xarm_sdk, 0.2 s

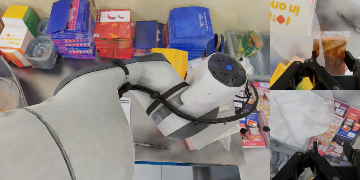R 322 -683 252, 16 7 -99, -36 93 1, 52. L 316 -143 168, 4 0 -100, -53 85 -2, 55. Camera 152 3 753, 41 1 -91, 4 -100 1
right.set_servo_cartesian([321.8, -683.2, 251.5, 179.6, 9.8, -159.1])
right.set_gripper_position(503)
left.set_servo_cartesian([315.9, -142.9, 167.7, -178.9, 1.7, -148.0])
left.set_gripper_position(532)

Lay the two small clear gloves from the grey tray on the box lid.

right.set_servo_cartesian([321.8, -682.0, 251.9, 179.8, 9.5, -159.0])
left.set_servo_cartesian([307.4, -197.3, 181.0, -179.9, -0.1, -152.8])
left.set_gripper_position(283)
